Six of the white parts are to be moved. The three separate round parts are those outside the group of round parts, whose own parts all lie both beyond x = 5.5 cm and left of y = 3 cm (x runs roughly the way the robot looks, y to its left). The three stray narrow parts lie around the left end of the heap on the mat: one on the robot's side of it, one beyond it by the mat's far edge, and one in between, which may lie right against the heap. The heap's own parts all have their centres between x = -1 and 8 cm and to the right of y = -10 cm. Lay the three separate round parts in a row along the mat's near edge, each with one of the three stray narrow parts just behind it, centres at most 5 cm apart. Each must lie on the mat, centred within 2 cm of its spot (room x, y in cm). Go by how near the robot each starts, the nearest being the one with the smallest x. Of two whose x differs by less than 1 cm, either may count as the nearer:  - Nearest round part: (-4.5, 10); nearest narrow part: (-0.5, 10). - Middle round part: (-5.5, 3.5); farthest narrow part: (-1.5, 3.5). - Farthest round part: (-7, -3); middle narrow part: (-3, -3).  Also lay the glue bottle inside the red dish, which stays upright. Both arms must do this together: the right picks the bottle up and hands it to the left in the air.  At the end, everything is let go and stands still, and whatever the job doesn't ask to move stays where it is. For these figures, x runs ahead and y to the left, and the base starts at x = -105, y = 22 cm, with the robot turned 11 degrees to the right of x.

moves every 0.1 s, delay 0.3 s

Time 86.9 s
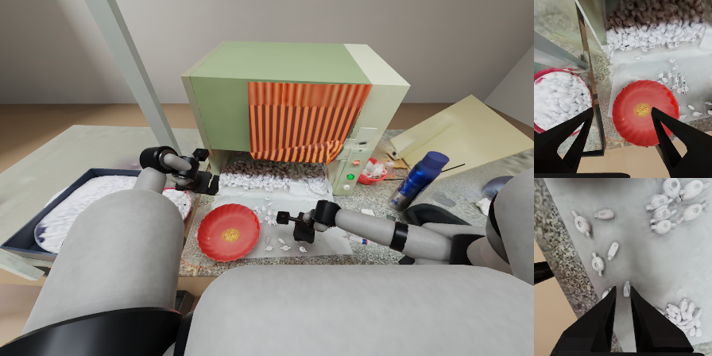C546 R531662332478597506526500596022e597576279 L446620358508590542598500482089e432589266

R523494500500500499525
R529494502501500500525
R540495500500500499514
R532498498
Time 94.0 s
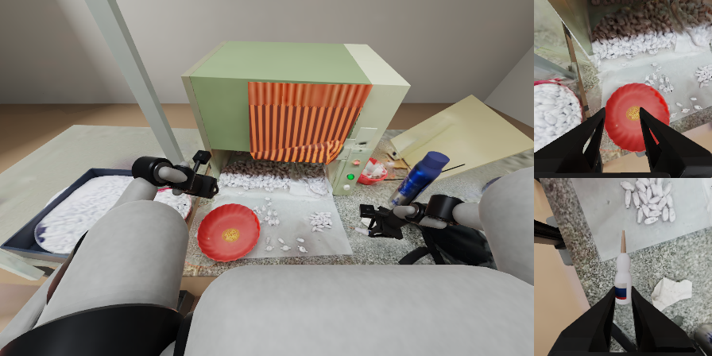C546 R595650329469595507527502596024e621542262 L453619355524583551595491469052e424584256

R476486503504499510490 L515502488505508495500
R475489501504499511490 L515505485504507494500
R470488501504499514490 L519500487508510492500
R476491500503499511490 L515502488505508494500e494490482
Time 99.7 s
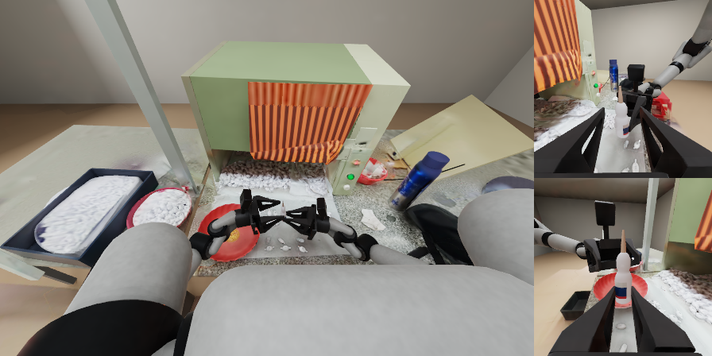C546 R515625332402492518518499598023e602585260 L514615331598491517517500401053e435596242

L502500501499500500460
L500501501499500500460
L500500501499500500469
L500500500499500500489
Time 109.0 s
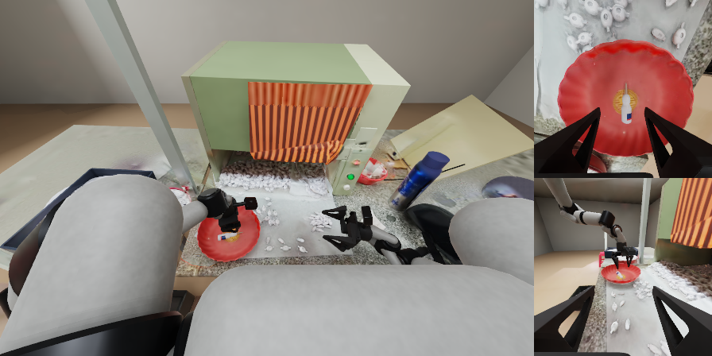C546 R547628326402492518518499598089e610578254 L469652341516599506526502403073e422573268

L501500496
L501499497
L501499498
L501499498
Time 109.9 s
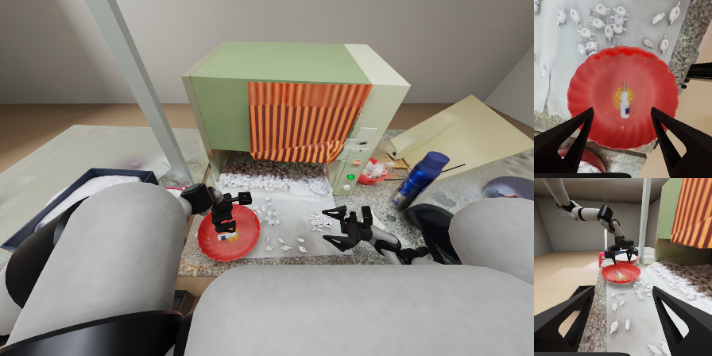C546 R547628326402492518518499598089e610578254 L468646339524597506525500403088e417570264

hold
hold
hold
hold
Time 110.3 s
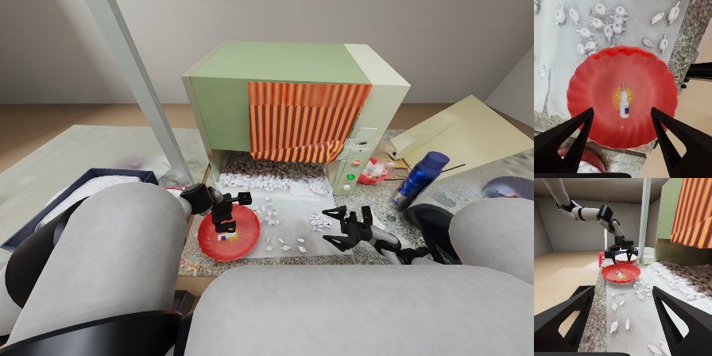C546 R547628326402492518518499598089e610578254 L468646339524597506525500403088e417570264

hold
hold
hold
hold
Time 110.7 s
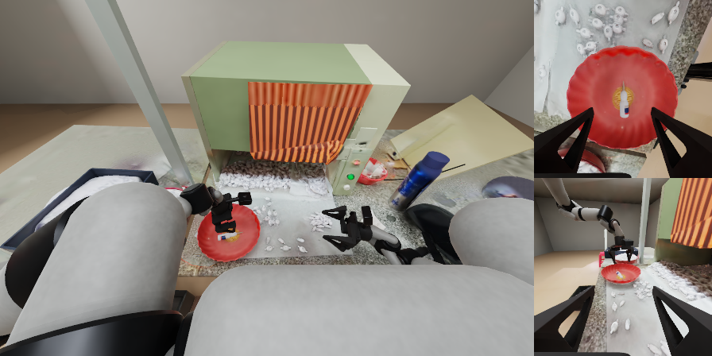C546 R547628326402492518518499598089e610578254 L468646339524597506525500403088e417570264

hold
hold
hold
hold
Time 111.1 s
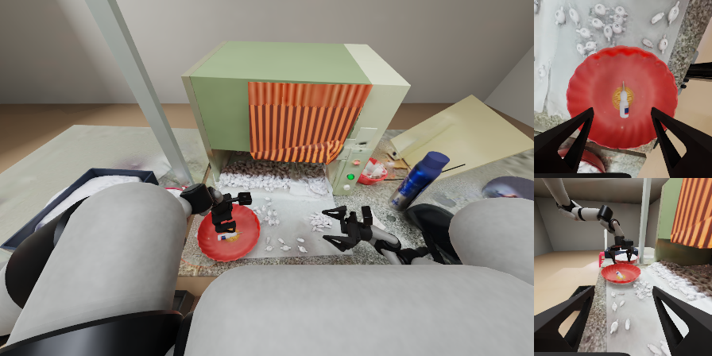C546 R547628326402492518518499598089e610578254 L468646339524597506525500403088e417570264

done
